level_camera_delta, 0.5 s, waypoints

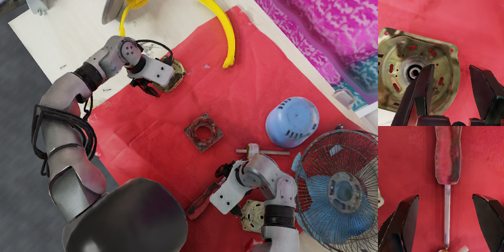R 90 902 64, -30 95 -8, -70 -16 70, 51. L -74 922 306, 45 85 -26, -47 -2 -88, 36. Camera 949, 0 98 22, 100 0 0

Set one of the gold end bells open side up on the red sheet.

R500500500501500501495 L500500500500500500464
